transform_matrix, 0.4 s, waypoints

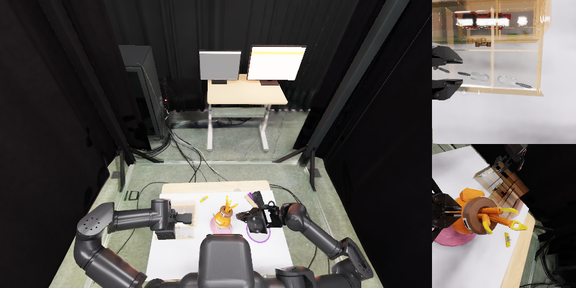R 358 -119 206, 27 75 -61, 68 -59 -43, 0. L 320 259 105, -6 0 -100, -100 -1 6, 23. Camera -42 38 1211, 68 -4 -73, -3 -100 2
right matrix: 0.679 0.683 0.268 0.358 0.300 -0.592 0.748 -0.119 0.670 -0.428 -0.607 0.206; gripper: 0.000
left matrix: 0.013 -0.998 -0.058 0.320 -1.000 -0.013 0.000 0.259 0.000 0.058 -0.998 0.105; gripper: 0.023

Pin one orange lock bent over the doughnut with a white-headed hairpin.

right matrix: 0.680 0.683 0.268 0.358 0.300 -0.592 0.748 -0.119 0.669 -0.428 -0.608 0.206
left matrix: 0.011 -0.998 -0.057 0.320 -1.000 -0.012 0.002 0.259 -0.003 0.057 -0.998 0.085; gripper: 0.021
